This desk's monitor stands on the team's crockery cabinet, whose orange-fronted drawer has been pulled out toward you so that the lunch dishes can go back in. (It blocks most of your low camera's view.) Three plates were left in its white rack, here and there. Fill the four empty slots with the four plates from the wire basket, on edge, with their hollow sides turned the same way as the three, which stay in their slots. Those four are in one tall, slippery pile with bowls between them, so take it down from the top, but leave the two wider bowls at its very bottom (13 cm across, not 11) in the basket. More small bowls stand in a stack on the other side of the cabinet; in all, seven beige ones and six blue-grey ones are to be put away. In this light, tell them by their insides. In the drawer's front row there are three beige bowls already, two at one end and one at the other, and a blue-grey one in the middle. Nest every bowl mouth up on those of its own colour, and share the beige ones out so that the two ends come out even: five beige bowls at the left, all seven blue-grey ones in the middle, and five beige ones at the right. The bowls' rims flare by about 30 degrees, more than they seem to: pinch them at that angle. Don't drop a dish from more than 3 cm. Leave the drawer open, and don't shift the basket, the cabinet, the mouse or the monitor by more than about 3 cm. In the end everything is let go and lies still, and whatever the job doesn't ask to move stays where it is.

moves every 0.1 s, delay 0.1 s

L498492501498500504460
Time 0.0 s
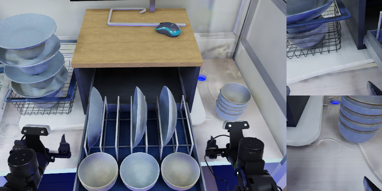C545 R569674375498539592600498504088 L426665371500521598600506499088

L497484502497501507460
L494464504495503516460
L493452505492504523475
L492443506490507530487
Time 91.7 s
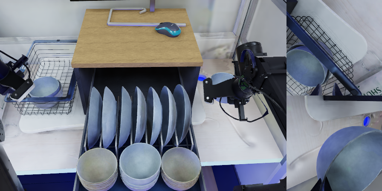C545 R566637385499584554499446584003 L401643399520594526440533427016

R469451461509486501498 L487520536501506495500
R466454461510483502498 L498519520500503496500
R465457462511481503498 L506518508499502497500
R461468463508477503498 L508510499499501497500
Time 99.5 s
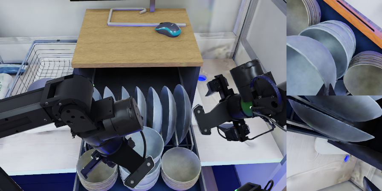C545 R548630365473576558467436569087 L489634331529592525429538440004

hold
hold
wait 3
L499509500502500500497
L498519500
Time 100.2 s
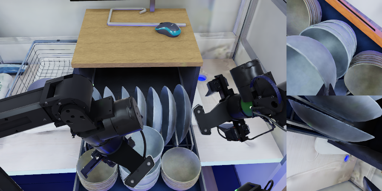C545 R548630365473576558467436569087 L489634331529592526430539440004

L499526500502500501497
L501528500502500500497
L502523501
L501517500
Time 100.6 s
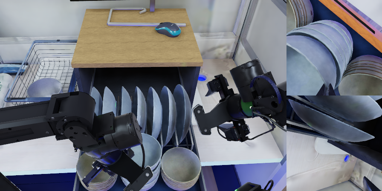C545 R548630365473576558467436569087 L488644331528592528429539441004

L501508501501500499519
L500503501501500500519
L500502500500500501513
L498503498
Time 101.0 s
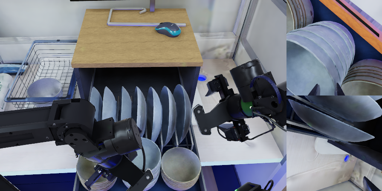C545 R548630365473576558467436569087 L489645332530591530431542441020

L498503498
L498504498
L498503498
L498503498
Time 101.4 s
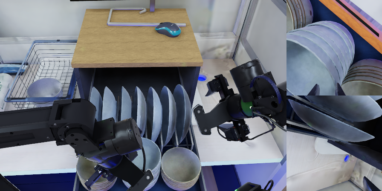C545 R548630365473576558467436569087 L489646332529591530430542441021

L498502498
L496493496499500500540
L493484494500500500540
L480476502500498499540
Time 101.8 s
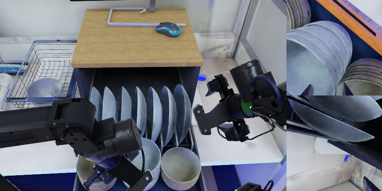C545 R548630365473576558467436569087 L488644331529591529430541441044

L466473513501496498533
L450477529503491495521
L442483539505488494508
L439489544507485493500
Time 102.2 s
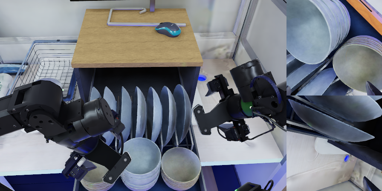C545 R548630365473576558467436569087 L471634340532588535441548435086

L442492544509483493500
L451492538509484493500
L460492533510485494500
L474494523508490496500
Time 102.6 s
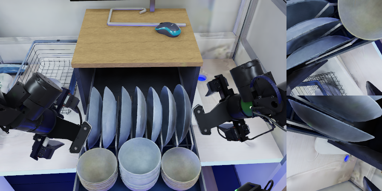C545 R548630365473576558467436569087 L450631353528581551461558429086

L484496516506494497500
L494498509503499498500
L500499504
L503500501
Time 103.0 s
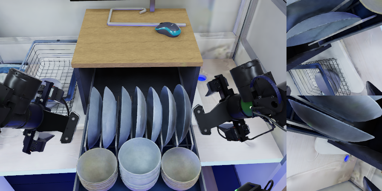C545 R548630365473576558467436569087 L443630358525577558469564430086

L502500501
L502499501
L502499501
hold
hold
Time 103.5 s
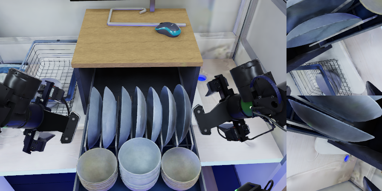C545 R548630365473576558467436569087 L444630358526577559468564430086

hold
hold
hold
hold
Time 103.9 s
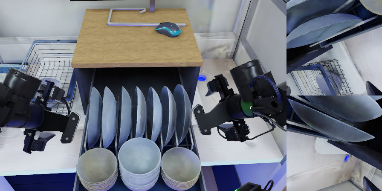C545 R548630365473576558467436569087 L444630358527577559468564430086

hold
hold
hold
hold
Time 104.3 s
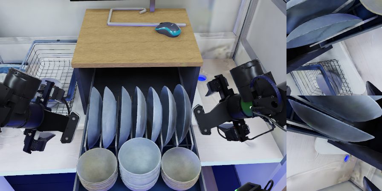C545 R548630365473576558467436569087 L444630358527577559468564430086

hold
hold
hold
hold
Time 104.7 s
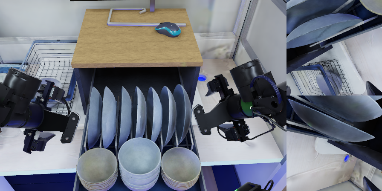C545 R548630365473576558467436569087 L444630358527577559468564430086

done
